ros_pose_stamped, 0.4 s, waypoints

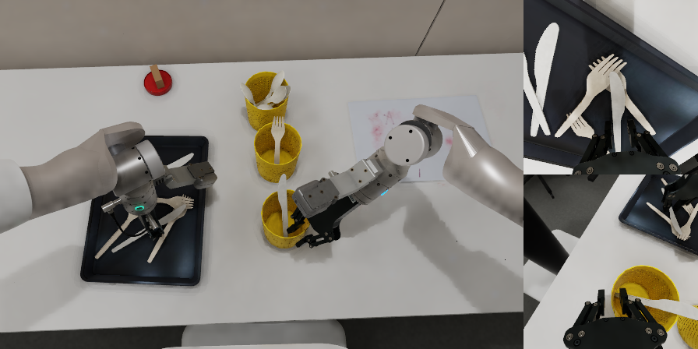R 334 -78 105, -33 62 -71, 88 48 1, 22. L 379 206 21, -8 11 -99, -85 -53 1, 22. Camera 149 -10 852, 38 -1 -93, -3 -100 0
right_pose: {position: {x: 0.3344, y: -0.0777, z: 0.1045}, orientation: {x: -0.470, y: -0.796, z: -0.200, w: 0.325}}
right_gripper: {position: 0.0216}
left_pose: {position: {x: 0.3785, y: 0.2057, z: 0.0205}, orientation: {x: -0.871, y: 0.486, z: 0.062, w: 0.031}}
left_gripper: {position: 0.0221}

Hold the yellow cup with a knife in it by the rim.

right_pose: {position: {x: 0.3345, y: -0.0778, z: 0.1027}, orientation: {x: -0.471, y: -0.795, z: -0.199, w: 0.324}}
right_gripper: {position: 0.0220}
left_pose: {position: {x: 0.3795, y: 0.2052, z: 0.0131}, orientation: {x: -0.870, y: 0.489, z: 0.062, w: 0.034}}
left_gripper: {position: 0.0224}
